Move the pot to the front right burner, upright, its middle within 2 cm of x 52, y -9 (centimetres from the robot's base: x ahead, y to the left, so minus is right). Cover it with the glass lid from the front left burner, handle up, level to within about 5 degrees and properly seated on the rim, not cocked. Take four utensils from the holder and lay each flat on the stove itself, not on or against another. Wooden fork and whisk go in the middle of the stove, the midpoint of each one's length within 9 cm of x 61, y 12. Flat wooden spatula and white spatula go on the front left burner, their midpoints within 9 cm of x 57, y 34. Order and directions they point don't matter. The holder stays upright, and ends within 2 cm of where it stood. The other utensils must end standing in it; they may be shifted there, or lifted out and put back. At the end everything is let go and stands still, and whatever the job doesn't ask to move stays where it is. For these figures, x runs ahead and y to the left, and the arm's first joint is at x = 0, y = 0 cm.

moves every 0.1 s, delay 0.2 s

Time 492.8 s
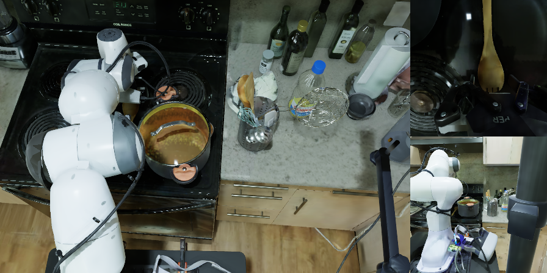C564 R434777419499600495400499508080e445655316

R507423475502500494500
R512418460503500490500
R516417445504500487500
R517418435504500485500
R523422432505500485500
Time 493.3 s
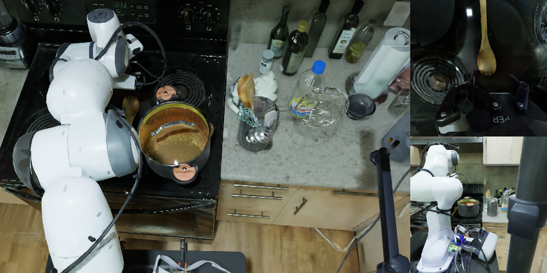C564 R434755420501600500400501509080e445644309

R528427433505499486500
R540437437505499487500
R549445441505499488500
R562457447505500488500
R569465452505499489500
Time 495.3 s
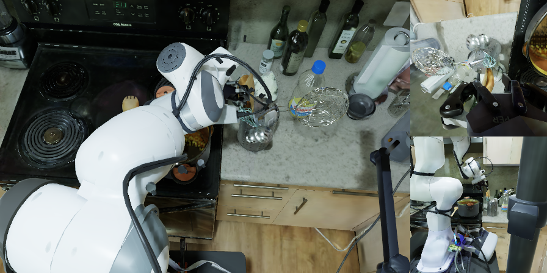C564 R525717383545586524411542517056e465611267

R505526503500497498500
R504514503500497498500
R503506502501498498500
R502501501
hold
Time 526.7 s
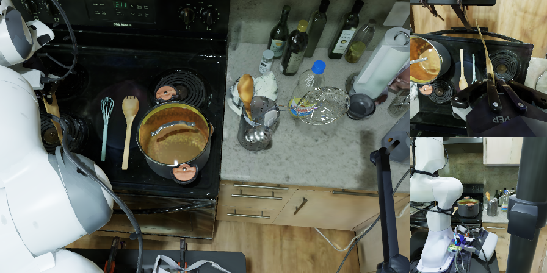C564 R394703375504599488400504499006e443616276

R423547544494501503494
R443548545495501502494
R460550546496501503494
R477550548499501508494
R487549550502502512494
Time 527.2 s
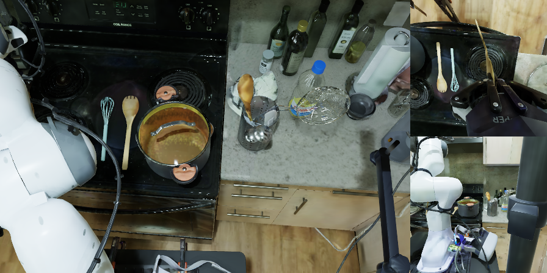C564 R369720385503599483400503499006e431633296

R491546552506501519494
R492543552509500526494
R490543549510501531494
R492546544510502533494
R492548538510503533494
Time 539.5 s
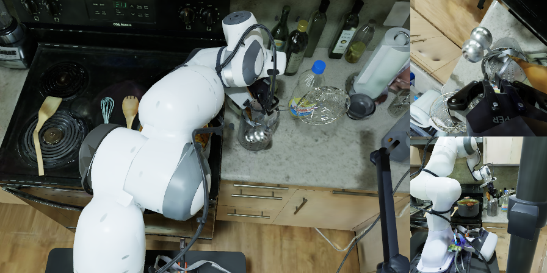C564 R551736387534592482452533581022e478633298

R503517497
R501513498
R500508499501499500478
R499506499501499500478
R499505499501499500480
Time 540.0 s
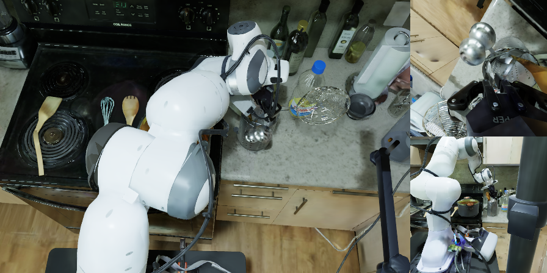C564 R554742386534592482452533582021e480635299

R499504499501499500490
R497505499
R497505499
R497505499
R497505499
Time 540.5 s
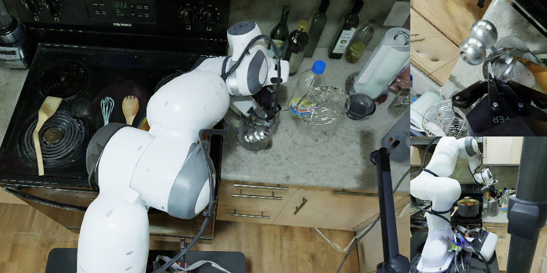C564 R554742386534592482452533581002e480635299

R497505499
R498504499
R498504499
R496499498499499497498
R495494498498500494498
R494488499496500490498
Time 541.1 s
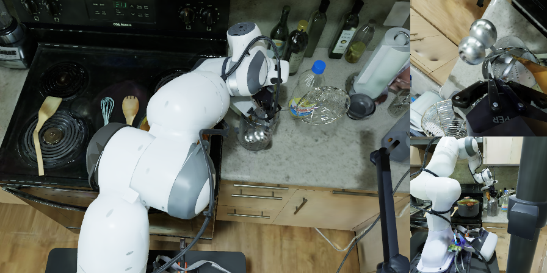C564 R554742386534592483452533581002e480635299

R493482498495500488498
R494477497495501488498
R495473495495501488498
R500464491496502491498
R504456488497502493498
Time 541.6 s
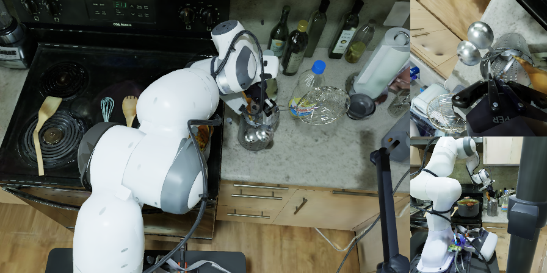C564 R552740388545587481455540580002e476634300

R509447484499502496498
R513441482501501498498
R514439480
R512440479501500500498
R510440478501500501498
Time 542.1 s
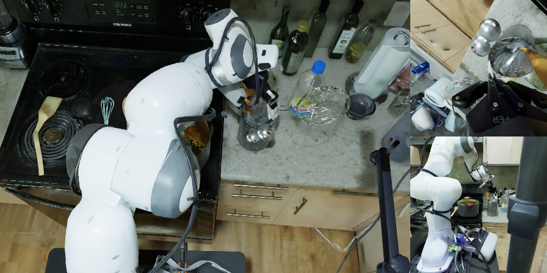C564 R555726387551584481459543581002e474630297

R509440477502499502498
R507438475504499504498
R505436474505499506498
R503434473506499508498
R500434473507499509498
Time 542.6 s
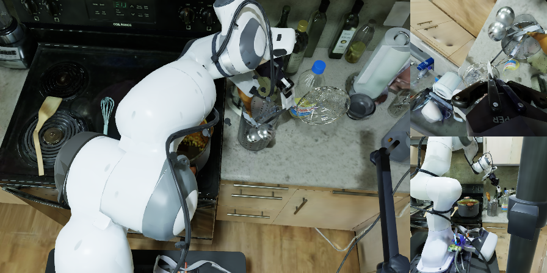C564 R561705383552584486461538584002e473623288

R497454478505499508498
R494474484502498507498
R492492489499498506498
R491502493498498505498
R492504495498499504498
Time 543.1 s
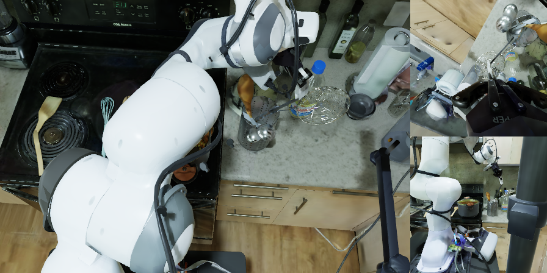C564 R564685377549587494459529587002e473616277

R493501496498499504498
R493499497499499504498
R494499497499499504498
R493499497499499504498
R494499497499499504498
R494498497499499504498
R493498497499499504498
R494498497499499504498
R494498497499499504498
R494499497499499504498
R494498497499499504498
R479498495499491507498
R465497493499484510498
R449495491499476513498
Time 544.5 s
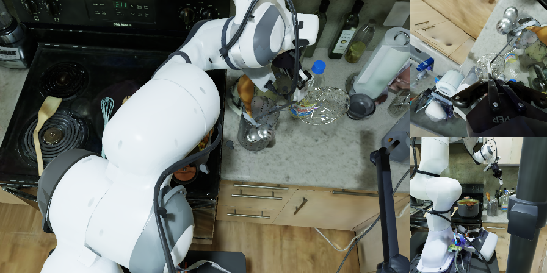C564 R563687377548587493458530586002e472616276

R439492488500471514498
R433490485501468515498
R431490483501466515498
R430491482501465515498
R431493482501465515498
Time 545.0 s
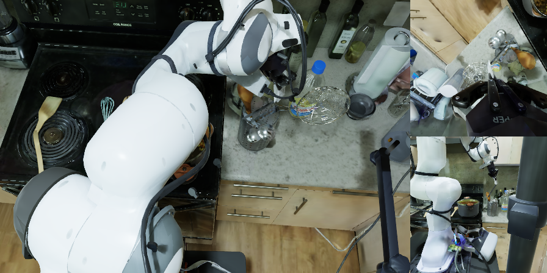C564 R547686376537593503433525570002e469612267

R431494484501466515498
R432494485501466515498
R430496486501469514498
R428499486500471513498
R423503487498476511498
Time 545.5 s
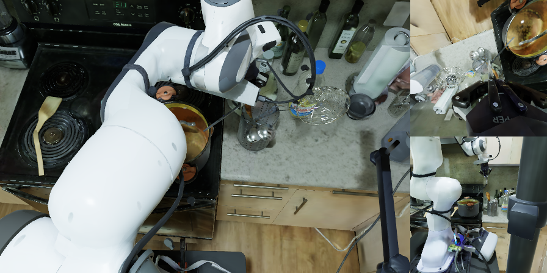C564 R524684371518597514408512538002e464608253

R420507488497479510498
R416511489495484508498
R414515490495487506498
R413518491494491505498
R412520491494494505498
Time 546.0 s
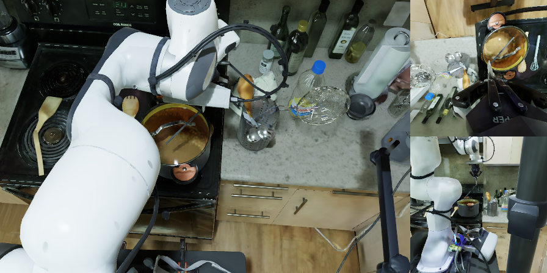C564 R498688369505599513401504513002e461607246

R412520491493496504498
R413520491493497504498
R414519492493498504498
R415520494492498504498
R418523498492497504498
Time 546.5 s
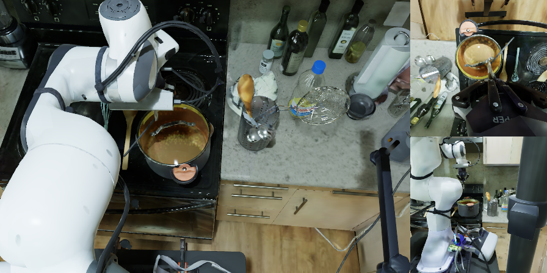C564 R466697368503600507400503503002e458607246

R419526501491495503498
R423530509491492503498
R425532517491489502498
R428537528491484502498
R431541537490481501498
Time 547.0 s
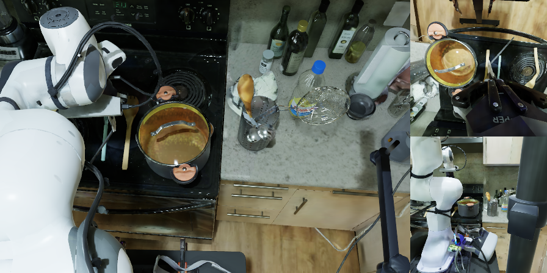C564 R436707365503600499400503495002e454608253

R434546544490477501498
R438548548490474500498
R440550550490472499498
R441550550490471498498
R448548547491475498498
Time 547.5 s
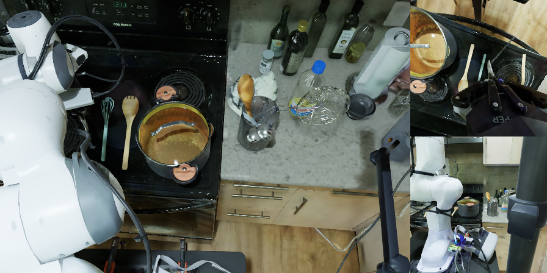C564 R411723374505599491404502471002e448615275

R455546544492480499498
R466544542495487499498
R475542540497492500498
R479538540499495501498
R479534542501497502498
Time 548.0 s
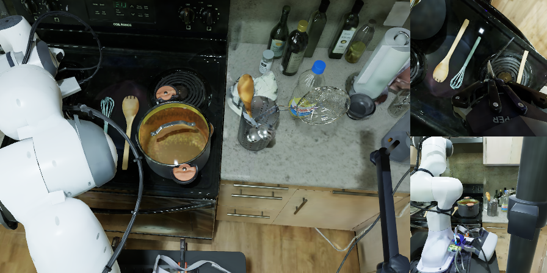C564 R394743387509599486414501448002e439631297

R478535542503497503498
R477539543506498503498
R477542542508499504497
R478545541509499504497
R482541536508499504497
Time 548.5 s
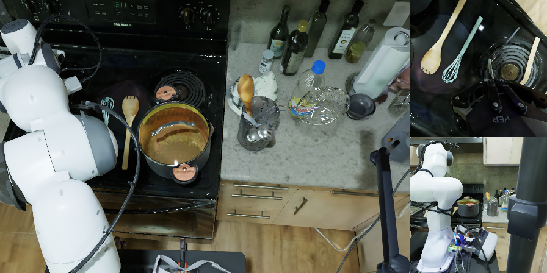C564 R388755396507599486416499446003e436644307

R485536531508500503497
R490523524506500502497
R494511518504500500497
R496502515503500500497
R497499513
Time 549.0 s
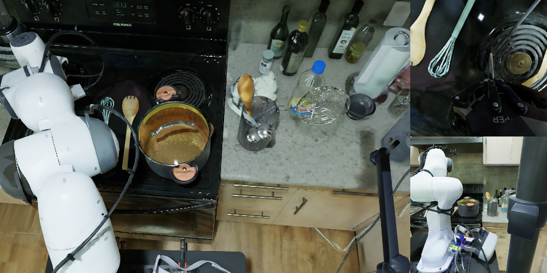C564 R383769403503600493416498446003e434653312

R498498512
R499499510
R499500509
R499500508
R499500508
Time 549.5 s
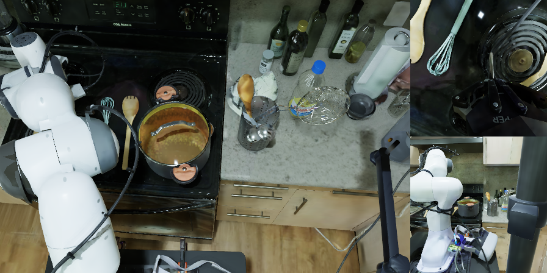C564 R382769405502600494416498446002e433654312

R499500508
R499500508
R499500508
R499500508
R499500507
R500501505
R500501503
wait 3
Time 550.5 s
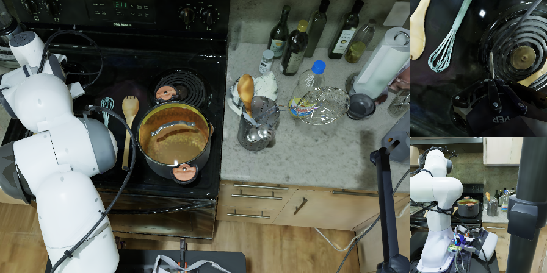C564 R382769407502600496416500446002e432655313

R502499499
R502499498
R502499498
R501499498
R501499498
R501499498
R501499497499500499538
R501499497499500499538
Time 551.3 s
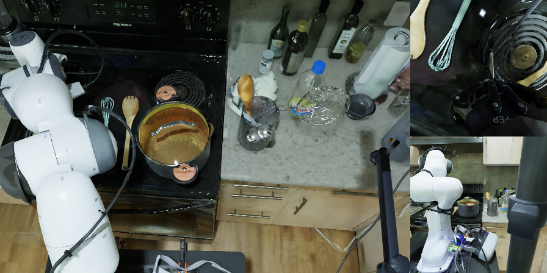C564 R382769407502600496416500446002e432656313

R501499497499500499536
R502499497499500499527
R502499497499500500519
R502499497499500500510
R502499497
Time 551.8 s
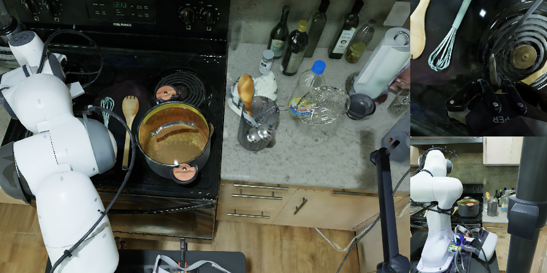C564 R382769407503600496416500446034e432656313

R502499497
R501499497
R501499497
R501499498
R501499498
R501499498
R501499498
R501483499
R500468500
R502449498500502500505
R504436494501505501505
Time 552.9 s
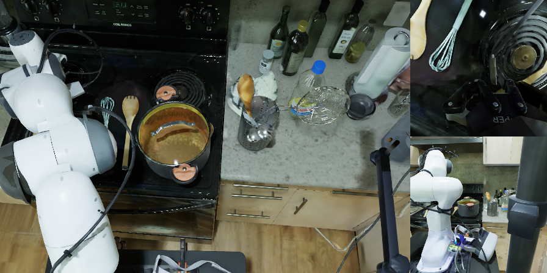C564 R382768407503600496416500446040e432655312

R511427484503512502526
R518425475505519504522
R526426464505525505540
R533427458506528505532
R527449463505521504523
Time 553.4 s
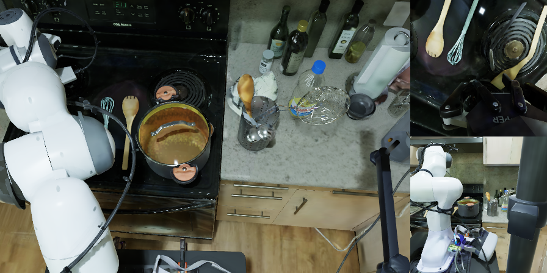C564 R384746409503600500410502456061e434644307

R518471469503513503515
R509492476501507503506
R503504483501504503500
R501507488501502503500
R501505491501502503500
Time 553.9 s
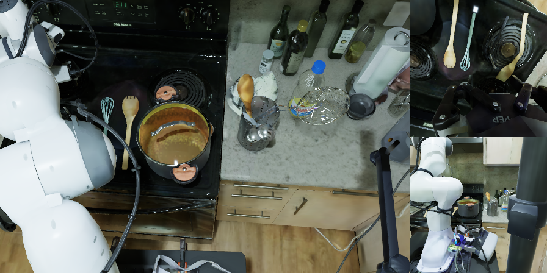C564 R391729402502600504403503474088e440629295

R501501492501502503500
R500499492501502503500
R500499492501501503500
R499499492501501503500
R499499492501501503500
R499499492501501503500
R499499492501501503500
R500499492501501503500
R501499492
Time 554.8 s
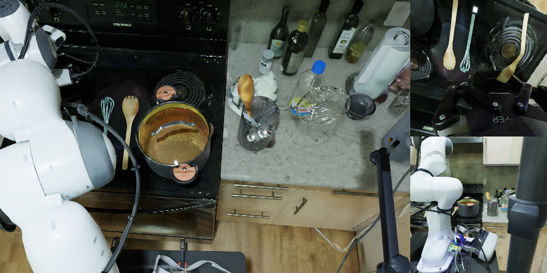C564 R391731402501600504403502475088e440629295

R502500492
R502501493
R501502494
R501502495
R501502496
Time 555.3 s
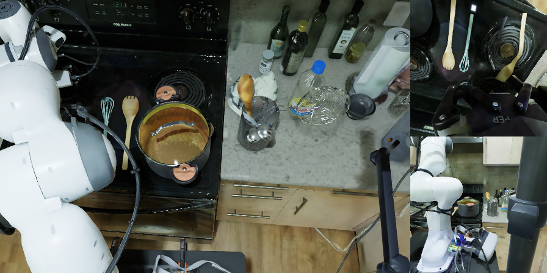C564 R391730401500600505403501476088e440627294

R501502496
R501502496
R501502496
R501502496
R501502496
R501501497
R500500498
hold
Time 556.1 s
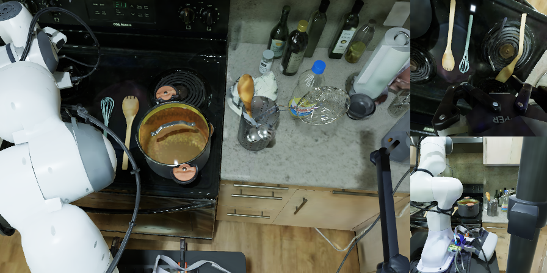C564 R391731400499600505403501476088e440627293

hold
hold
hold
hold
hold
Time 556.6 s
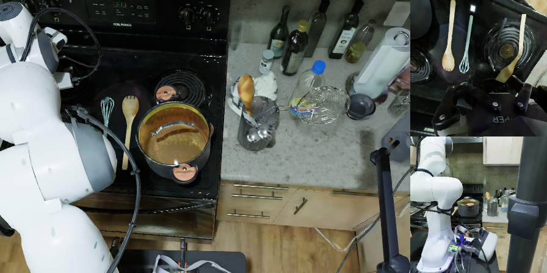C564 R392730400499600505403500476088e441627293

hold
hold
hold
hold
hold
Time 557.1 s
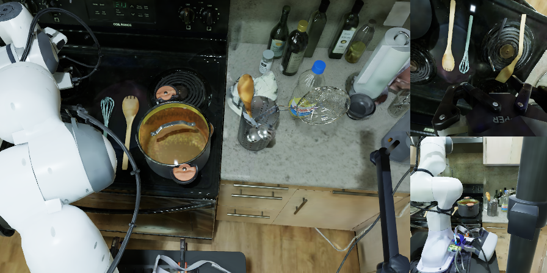C564 R392731400499600505403500476088e441627293

hold
hold
hold
hold
hold
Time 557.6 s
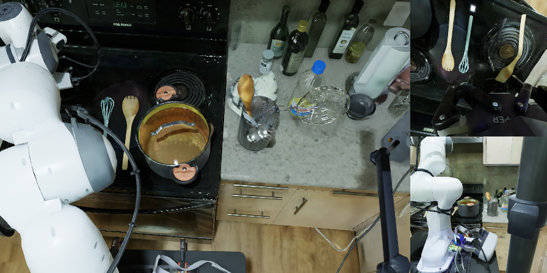C564 R391731400499600505403500476088e441627293

done
